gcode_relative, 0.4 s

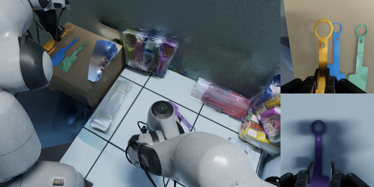R 329 9 34, -2 -1 -100, -13 -99 1, 39. L 538 627 216, -8 0 -100, -9 -100 0, 16. Camera 84 -38 954, 43 20 -88, 43 -90 0

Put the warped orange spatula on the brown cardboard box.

T1 G91 G1 X-0.7 Y5.5 Z-1.9 A0.1 B0.2 C0.2 S38.0
T2 G91 G1 X2.4 Y12.7 Z-25.5 A0.0 B0.0 C0.0 S0.3
